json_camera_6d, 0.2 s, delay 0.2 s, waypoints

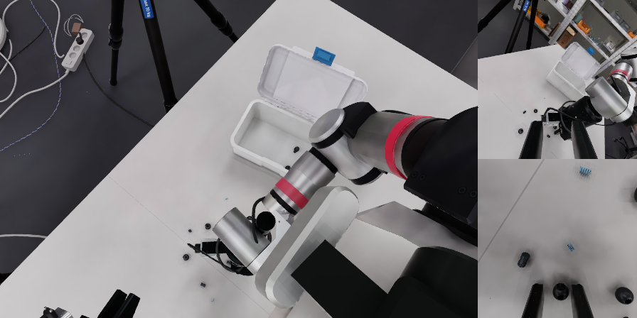R 15 233 898, 0 31 95, -1 -95 31, 27. L -200 252 620, 36 -75 56, 79 -8 -61, 28. Camera 940, 0 -31 -95
{"right": {"position": [0.015, 0.233, 0.898], "rotation": [-1.000, 0.011, -0.008, -0.013, -0.950, 0.311], "gripper": 0.027}, "left": {"position": [-0.200, 0.252, 0.620], "rotation": [-0.504, -0.657, -0.560, 0.786, -0.081, -0.613], "gripper": 0.028}}

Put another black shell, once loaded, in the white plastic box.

{"right": {"position": [0.016, 0.232, 0.899], "rotation": [-1.000, 0.011, -0.006, -0.012, -0.952, 0.306], "gripper": 0.008}, "left": {"position": [-0.200, 0.252, 0.621], "rotation": [-0.506, -0.656, -0.560, 0.786, -0.083, -0.613], "gripper": 0.028}}
